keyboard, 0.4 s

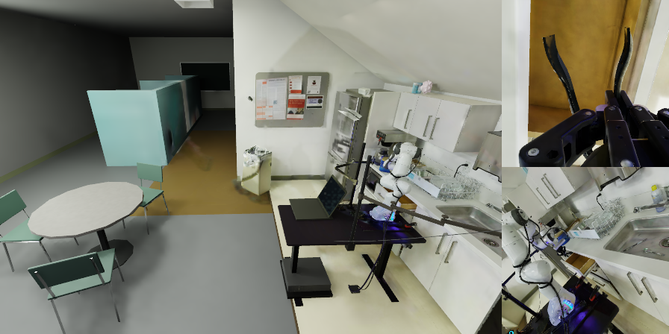R 1566 1273 2356, 1 100 0, -99 1 -17, 8. Camera 2036, 0 41 91, 100 0 0

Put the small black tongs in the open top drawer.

> x7
